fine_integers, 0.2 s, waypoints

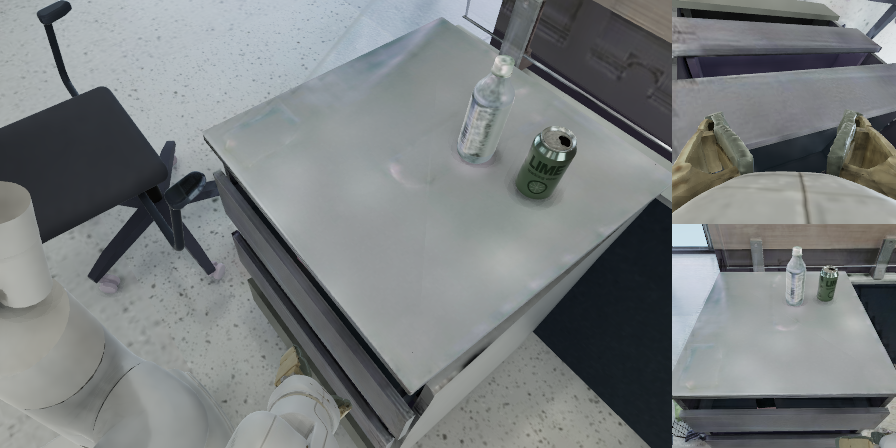R 284 -209 -102, 43 42 -80, -20 91 37, 99. Camera 170 -408 669, 34 45 -83, 80 -61 0
28389,-20873,-10183,-1424,25963,5779,9925

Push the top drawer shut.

done
